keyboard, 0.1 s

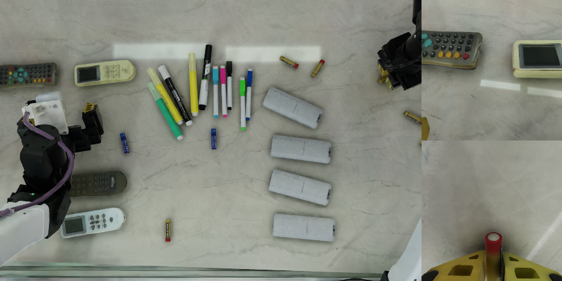R 367 835 304, 0 100 -1, 40 -1 -91, 10. L -307 797 218, -17 53 83, 98 4 17, 93. Camera 847, -1 98 20, 100 1 0

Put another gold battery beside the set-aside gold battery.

R> a2 r10 s6 x5
